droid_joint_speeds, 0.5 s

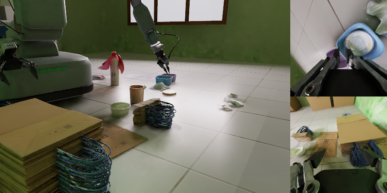R joints -115 73 27 122 13 -14 3, 294 -201 227, 79 14 -59, 15 -99 -3, 101. L joints 53 -11 66 -48 -70 -9 3, 87 860 94, 19 42 -89, -33 -82 -46, 15. Camera 1167 -427 413, -69 66 -29, 69 72 0

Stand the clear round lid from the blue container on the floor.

[0.00, 0.00, 0.00, 0.00, 0.00, 0.00, 0.00, 0.00, 0.02, -0.04, 0.00, 0.09, -0.03, -0.01, 0.02, 0.84]
